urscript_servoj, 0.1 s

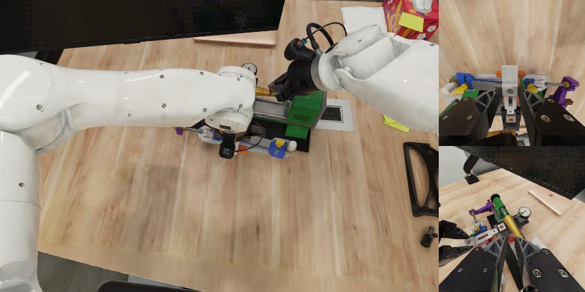R joints 22 -53 -41 -81 94 23 21, 567 -89 224, 37 53 -77, 82 -57 1, 11. L joints -4 -72 21 -88 21 -19 -63, 471 -4 136, 27 -2 -96, 10 100 0, 28. Camera 81 -15 802, 47 6 -88, 13 -99 0
servoj([0.3776, -0.9215, -0.7093, -1.4141, 1.6319, 0.4003, 0.3691]) # right
rq_move(219) # right
servoj([-0.0752, -1.2526, 0.3669, -1.5436, 0.3683, -0.3299, -1.0927]) # left
rq_move(166) # left

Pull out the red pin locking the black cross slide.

rq_move(255) # right
servoj([-0.0695, -1.2612, 0.3690, -1.5194, 0.3736, -0.3427, -1.0838]) # left
rq_move(255) # left
